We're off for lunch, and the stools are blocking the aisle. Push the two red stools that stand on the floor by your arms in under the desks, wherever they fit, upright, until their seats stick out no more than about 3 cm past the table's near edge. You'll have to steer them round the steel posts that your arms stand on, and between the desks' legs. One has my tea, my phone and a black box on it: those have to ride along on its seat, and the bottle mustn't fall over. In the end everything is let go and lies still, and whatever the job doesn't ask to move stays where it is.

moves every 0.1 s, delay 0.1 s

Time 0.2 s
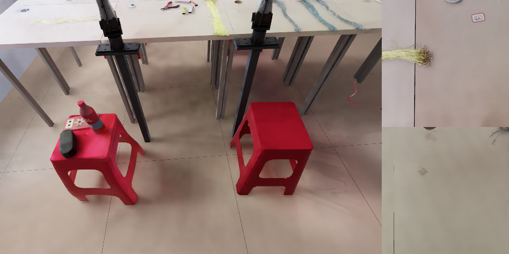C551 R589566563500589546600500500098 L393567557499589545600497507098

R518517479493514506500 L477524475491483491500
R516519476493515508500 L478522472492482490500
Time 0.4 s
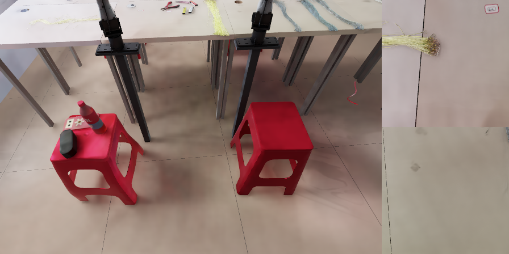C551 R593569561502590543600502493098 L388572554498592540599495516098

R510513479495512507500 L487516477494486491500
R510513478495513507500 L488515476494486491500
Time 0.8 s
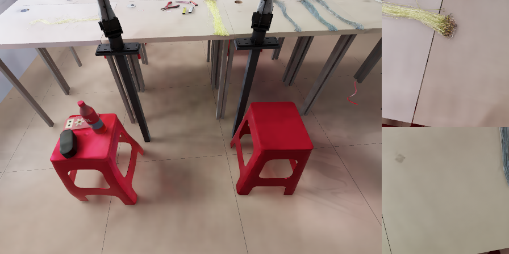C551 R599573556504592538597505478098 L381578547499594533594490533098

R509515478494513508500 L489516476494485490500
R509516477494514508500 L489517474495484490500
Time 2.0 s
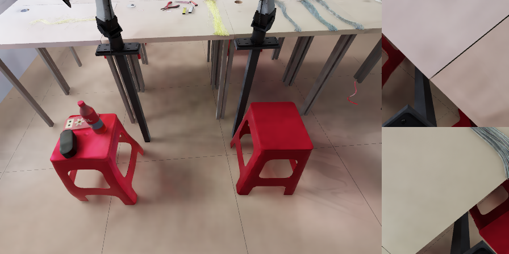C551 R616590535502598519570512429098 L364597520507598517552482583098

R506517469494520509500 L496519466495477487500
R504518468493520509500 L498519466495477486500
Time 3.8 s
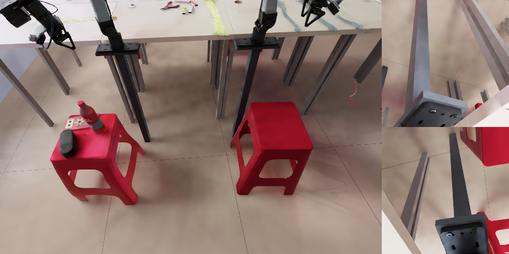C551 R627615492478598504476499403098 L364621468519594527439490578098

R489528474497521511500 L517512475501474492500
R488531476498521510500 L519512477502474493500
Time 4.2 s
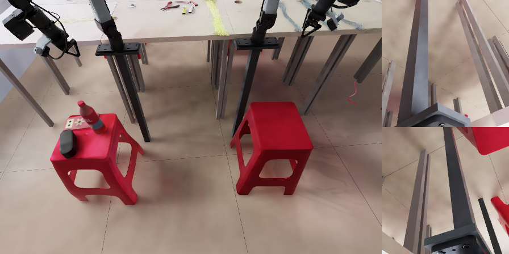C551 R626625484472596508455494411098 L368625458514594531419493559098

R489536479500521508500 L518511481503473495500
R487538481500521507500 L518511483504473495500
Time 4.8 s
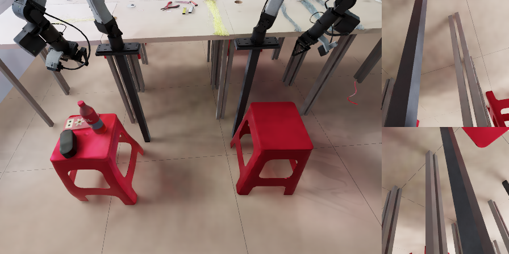C551 R624641474471594515431490428098 L374630447504594533404495527098

R489525493502514503500 L511505499507482498500
R486529493502516504500 L513506498507480498500
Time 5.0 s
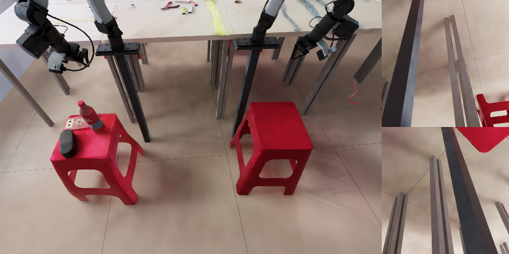C551 R622647471472594518425490435098 L376631444500594534401494516098

R489531493502517502500 L511507499508479499500
R490525496502514502500 L510505501508482499500
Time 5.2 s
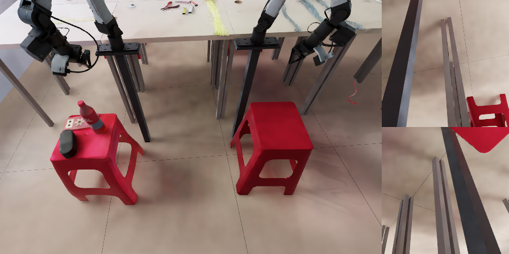C551 R622651469474595519421490440098 L377632442497594534401494508098

R487529494502516502500 L511506501508480500500
R488531493501517500500 L511506501509479500500
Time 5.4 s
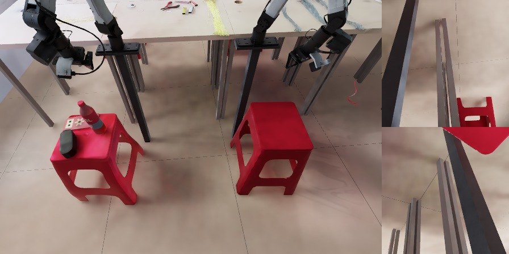C551 R621655467475595521416490446098 L379633441494594535400493500098

R487537492501520499500 L513507500510474500500
R484540491501522499500 L514507500511473500500
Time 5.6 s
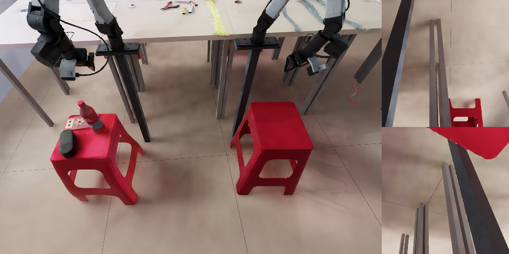C551 R619661465478595523411491455098 L381635439489593535401493488098

R488538491500521497500 L513506504512473501500
R491536490499520496500 L512505506512473501500
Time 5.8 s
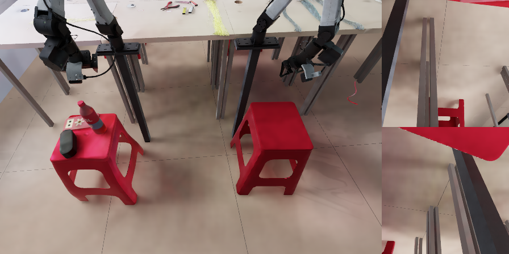C551 R617667462482595524407492465098 L384636437483592535404493474098

R494524495499514497500 L507503509511480501500
R495521496499512497500 L505502510512481500500
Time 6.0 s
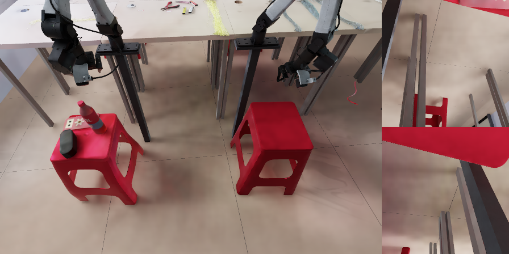C551 R616672460487596524404493474098 L386637437479591536407493463098

R494519497500511498500 L504502511512482501500
R491520499501512498500 L506502512512482500500
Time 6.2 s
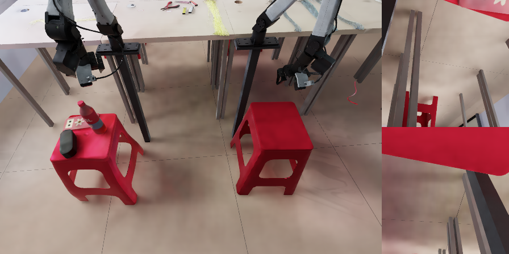C551 R617675458491597522402496479098 L387638436476590536410493456098

R489519501502512499500 L506501513512483500500
R491515503502509499500 L504500513511485501500
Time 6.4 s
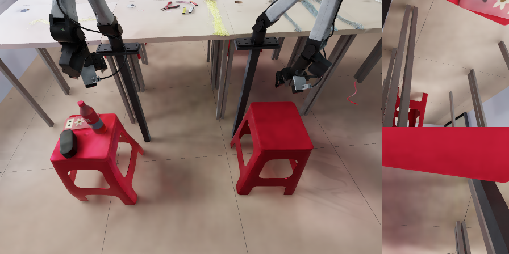C551 R615678457494597522401497485098 L388638437473589536414494449098

R493512504502508500500 L503499513511487501500
R493510505502507500500 L502499513511489501500
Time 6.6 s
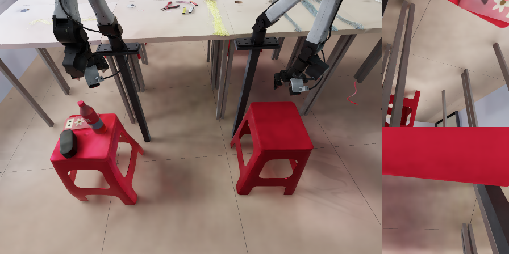C551 R615680455496598521401499489098 L389639437470589536417495444098

R492508507503505501500 L501499512510491501500
R491508508503505501500 L501499513510491501500
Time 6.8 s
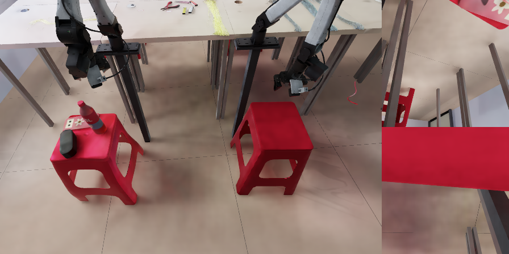C551 R615681454498598519400500491098 L389639437469588536419495441098

R491508508504505501500 L501498513510491501500
R490509509504506501500 L501498514511491501500
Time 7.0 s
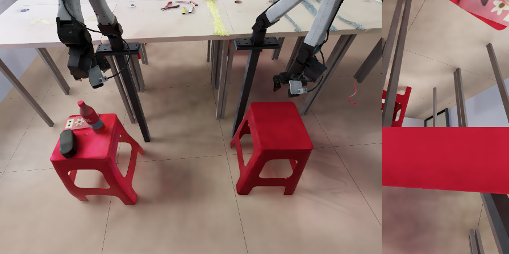C551 R615682454499598518400500493098 L390639437468588535421496439098

R491507510504505501500 L500498513510493501500
R492504511505503502500 L500498513509494501500
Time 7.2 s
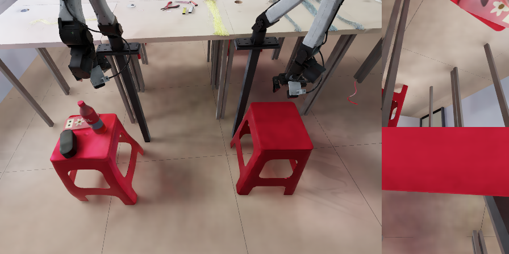C551 R615683453500598518400501495098 L390640437467587536422496437098

R493502512505502502500 L499497513509496501500
R493502512505501502500 L499497513508496501500
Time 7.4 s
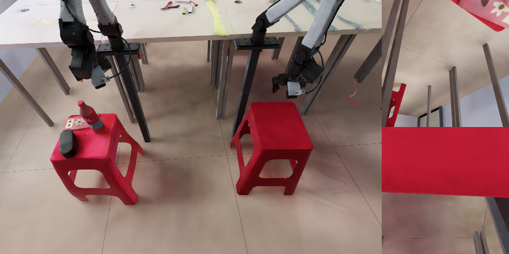C551 R615683453501598518400501496098 L390640437466587536423496436098

R493502512505501502500 L499496513508496501500
R492501512505501503500 L499496513508497501500
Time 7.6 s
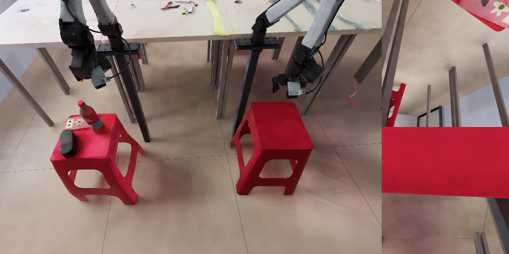C551 R615683453501598518400502496098 L390640437466587536423496436098

R493501512505501503500 L499496513508497501500
R494500509504501502500 L499497511507498500500
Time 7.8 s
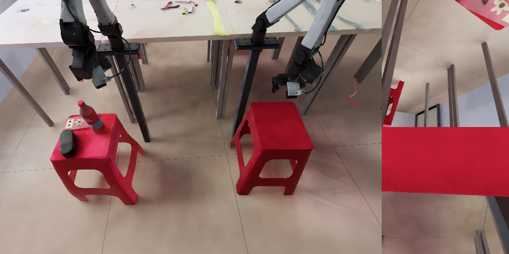C551 R614684454500598519400501496098 L390639438465586538424498435098

R495500507503501502500 L500497508505499500500
R497500505 L500498505
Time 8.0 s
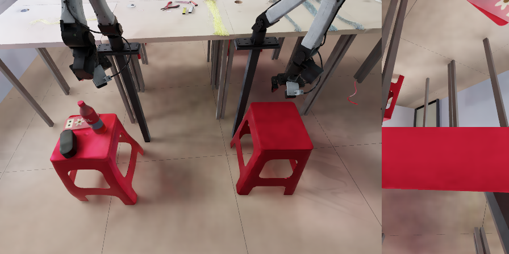C551 R613684456499598521400500497098 L390639439464584540425500434098

R498500502 L500499502
R500500501
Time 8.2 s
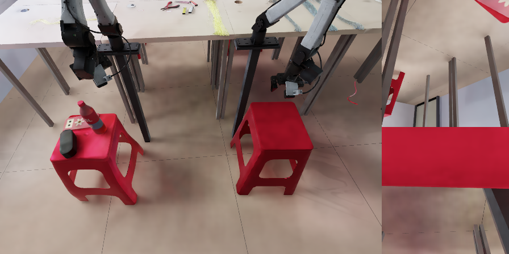C551 R613684456499598522400499497098 L390639440464584541425500434098

hold
hold
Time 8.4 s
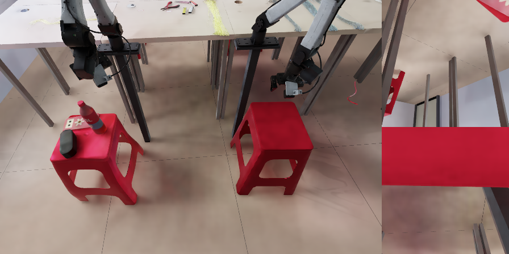C551 R612684456498598522400499498098 L390639440464584541425501434098

hold
R496504502499496500500 L505504498498503498500
R491508505498493500500 L510507498498505496500
R483514509497487500500 L519513497497510492500
R480519510495482500500 L527518495496515489500
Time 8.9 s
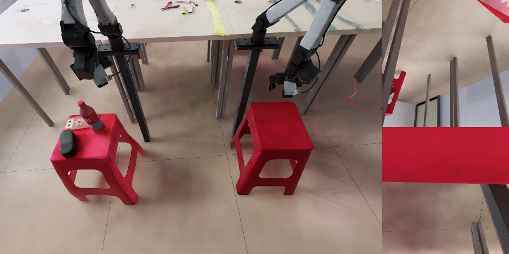C551 R610685460497597524400498494098 L391640441467584543424503435098

R477522507492478500500 L536523493495519485500
R476523503489476499500 L543527491495522483500
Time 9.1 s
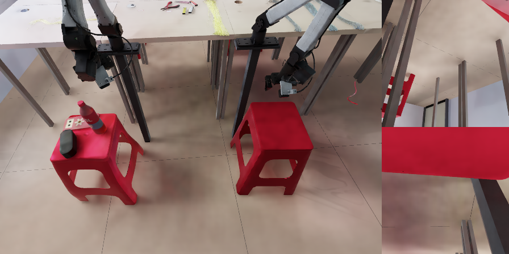C551 R605689464493597524401497486098 L395643442474585545420508440098

R477521500488475499500 L546530491496522481500
R479519497488476499500 L546533491497522480500
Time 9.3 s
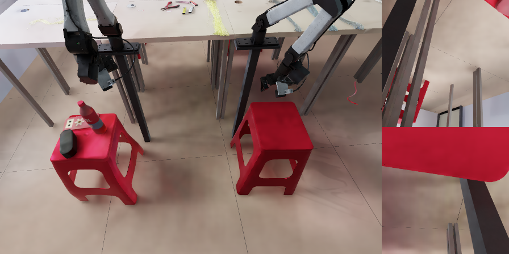C551 R600692467490597521403495475098 L400647442485586548416514447098

R488515490488480498500 L539527491496518483500
R490515487488482498500 L536530492496516484500
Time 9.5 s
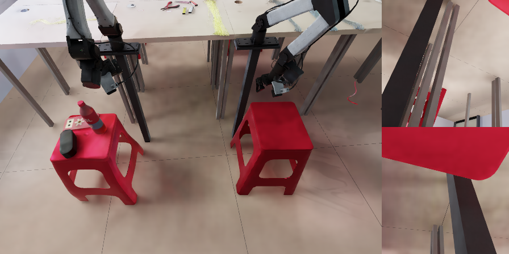C551 R596694469488598518406494466098 L406651442496586550414522455098

R489515488489482499500 L535533494497514484500
R488513492491484500500 L532533495498513485500
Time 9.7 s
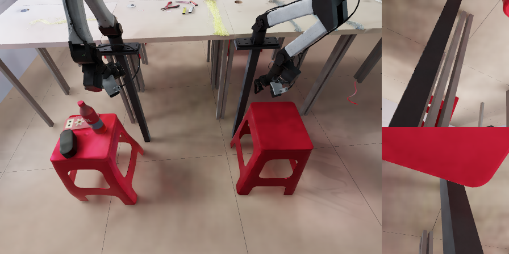C551 R594697469487598514409494460098 L410656443504586551413528459098

R486513494492484502500 L529537495497511485500
R487514492491485502500 L527539493494510486500
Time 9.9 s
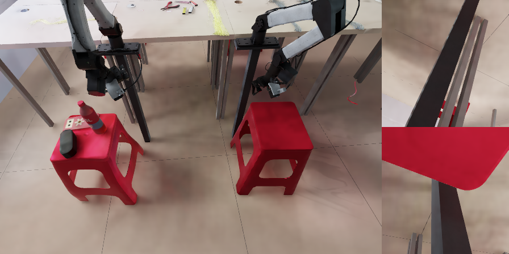C551 R591699470485598512412492454098 L413661444511584552413534464098

R489512491491487502500 L522534492494508488500
R489514489491489502500 L520537492492506489500
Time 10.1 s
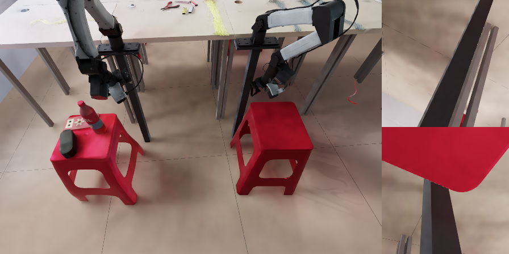C551 R589701471483598509415489449098 L416667446517583552414539467098

R490515487490490502500 L518540490491504489500
R492513486491492502500 L515534491491503490500
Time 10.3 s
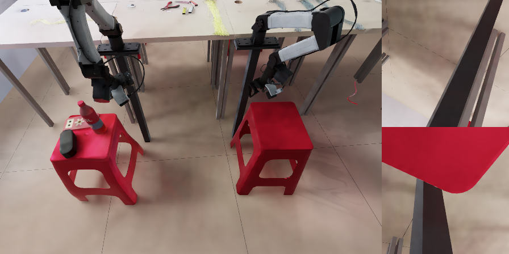C551 R587703471481598506417487446098 L417672446521584551415541468098

R494518484491493502500 L513537492490500491500
R498522479490494501500 L512540490487499491500
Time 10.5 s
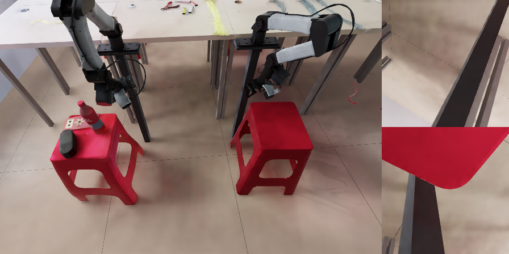C551 R585705472479598505419485444098 L418677447523583550416543467098

R499521480491496501500 L510535490488498492500
R498524484493496501500 L508538491487497493500
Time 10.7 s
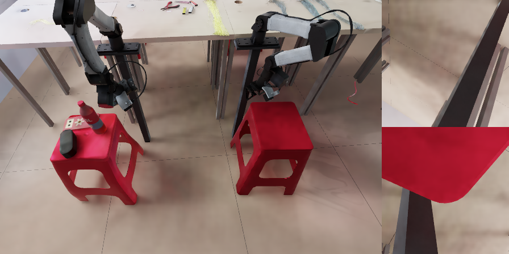C551 R584710470478598502420483443098 L419683448525584548418544465098

R499528485493497501500 L506540489485495493500
R500524487494497501500 L506533488486496494500
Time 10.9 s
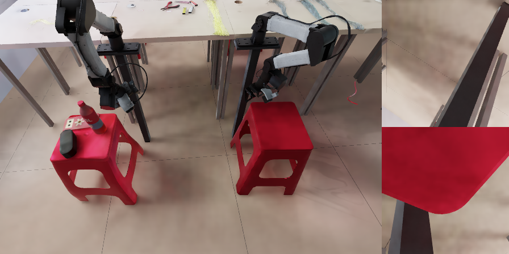C551 R583714469478597500420482443098 L419688448525586545419544461098

R500524490495498500500 L504535489485494494500
R501525490496498500500 L503538486483493495500
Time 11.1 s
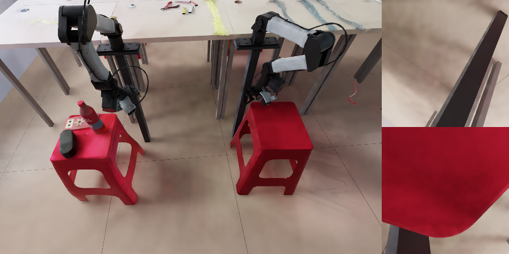C551 R583717470477597500420481443098 L419693448525587542421544457098

R506525485494497497500 L500543489481491496500
R508519482492497496500 L497545491481490497500
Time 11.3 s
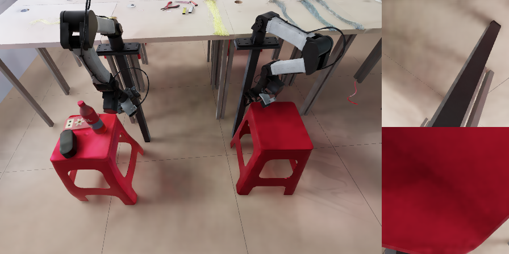C551 R583722469478597499420481443098 L419700449525589539424543451098

R514506479492496494500 L493543488479489499500
R519499476492496491500 L489542484478489500500
